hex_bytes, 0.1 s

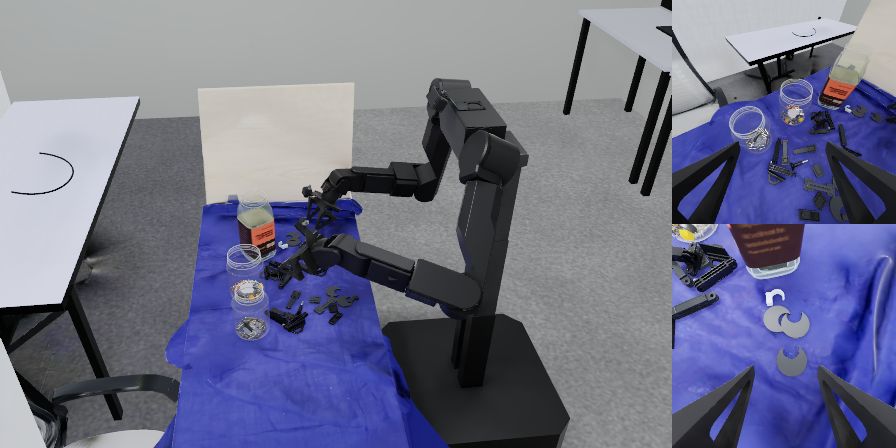R -75 1204 1776, -52 81 -25, -41 1 91, 72. L -115 1026 1336, -76 50 42, 49 -1 87, 99. Camera 1260, 0 56 83, 100 0 0

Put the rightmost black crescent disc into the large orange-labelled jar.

7FC7F881D800800800479800800800800800800004
